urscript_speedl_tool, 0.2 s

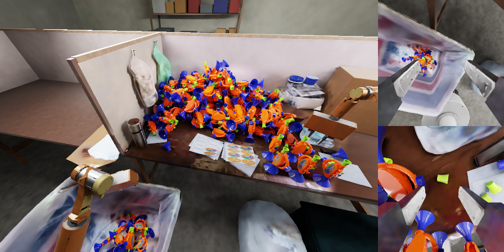R 687 521 485, 2 100 2, 75 0 -66, 42. L -289 606 268, 4 96 29, 96 -12 25, 59. Base. Camera 600, 0 66 76, 100 0 0

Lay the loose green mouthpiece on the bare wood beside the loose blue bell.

speedl(in_tool([0.015, 0.026, 0.031, 0.01, 0.02, 0.31]), a=5) # right
rq_move(128) # right
speedl(in_tool([0.000, 0.000, 0.000, 0.00, 0.00, 0.00]), a=5) # left
rq_move(77) # left
set_base([0.000, 0.000, 0.00])
